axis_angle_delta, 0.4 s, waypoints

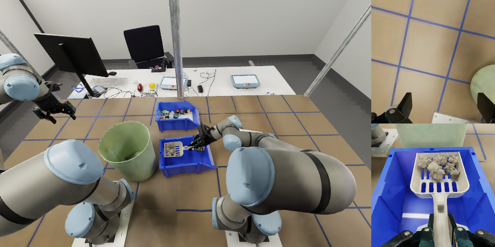R 374 -84 143, -7 75 -66, 100 9 -1, 21. L 399 543 379, 0 0 -100, 25 -97 0, 88. Camera -100 -70 917, 65 2 -76, -1 -100 -3

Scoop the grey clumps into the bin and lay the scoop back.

right position: 0.6 0.0 3.1; rotation: 0.97 0.14 0.18 1.7; gripper: 0.0
left position: 0.0 0.0 0.0
